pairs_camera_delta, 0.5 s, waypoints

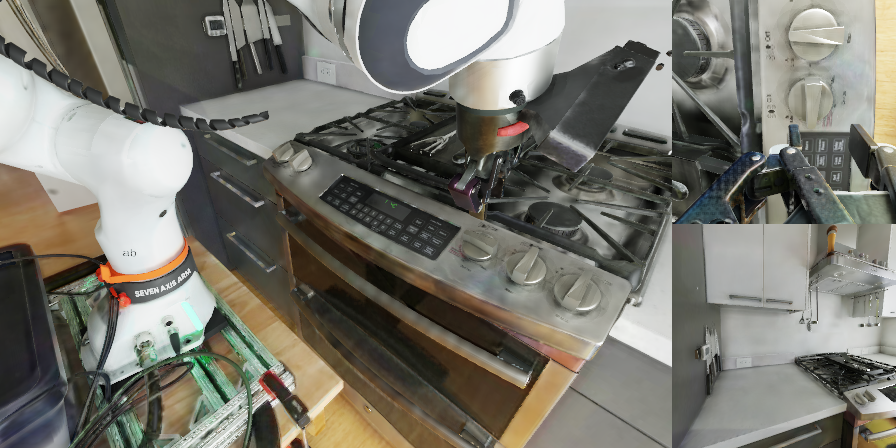R 203 -32 440, 29 60 75, -66 69 -30, 40. Camera 371, -2 -81 -59

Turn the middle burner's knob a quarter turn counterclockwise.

position x=-2 y=+3 z=+2 rotation rx=-0.4 ry=+0.0 rz=+0.3 grip=-1
